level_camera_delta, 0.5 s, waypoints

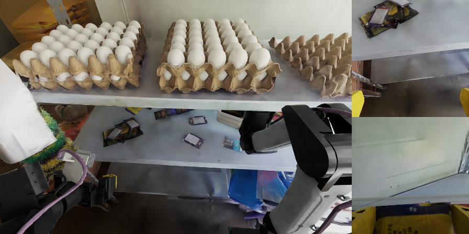R 320 450 483, 53 9 84, 85 -2 -53, 72. L -257 452 193, 13 66 74, 98 0 -18, 93. Camera 598, -3 73 68, 100 4 0

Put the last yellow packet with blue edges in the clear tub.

R502539508487498509495 L500500500500500500501
